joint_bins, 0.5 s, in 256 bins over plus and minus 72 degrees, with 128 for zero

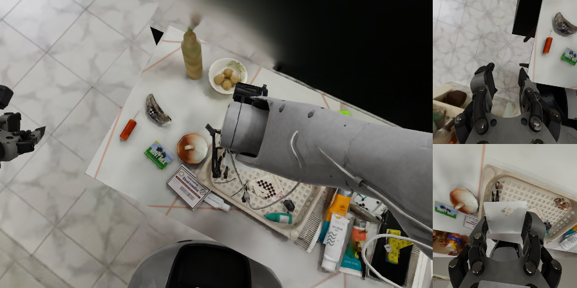R joints 33 -95 -54 -91 102 38 10, 386 -12 101, 9 2 -100, -6 -100 -2, 65. L joints 54 18 -26 -122 -5 10 -14, 345 443 161, 57 -5 -82, -9 -100 0, 41. Camera 218 22 888, 21 3 -98, 16 -99 0

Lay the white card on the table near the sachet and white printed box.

121 101 135 149 91 117 147 123 128 128 128 128 128 128 128 87
